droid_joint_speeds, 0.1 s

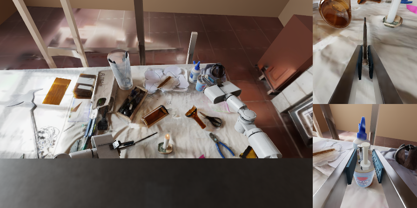R joints -81 77 81 -66 105 16 -95, 650 -294 121, 90 33 -28, 34 -94 -1, 26. L joints -63 -89 112 -109 -45 46 68, 293 133 27, 39 -78 -50, -89 -45 0, 8. Torso joints 313. Base. Head 0 58. Camera 61 2 788, 53 0 -85, 0 -100 -1

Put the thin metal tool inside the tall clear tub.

[-0.20, -0.20, -0.08, -0.32, -0.10, -0.09, 0.24, 0.73, -0.14, 0.21, 0.11, -0.28, -0.09, 0.27, 0.05, 1.00, 0.045, 0.000, 0.000, 0.01, 0.00, 0.00]
